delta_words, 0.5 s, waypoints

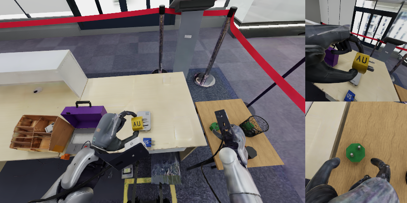R 346 582 227, -15 86 48, 96 0 29, 63, tips 72 72 134, 63 153 132, 38 110 68, 21 117 74, -1 120 70. L -73 361 162, 63 62 47, 15 49 -86, 44, tips 54 -93 137, 44 -153 138, 17 -116 74, -1 -125 83, -22 -128 77. Camera 638, -3 82 58, 100 3 0

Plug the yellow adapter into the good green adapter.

R left 7 down 35 away 21 tipaway 0 open 4t500500500i500499500 L right 0 close 14t500501500i500500500m500500500
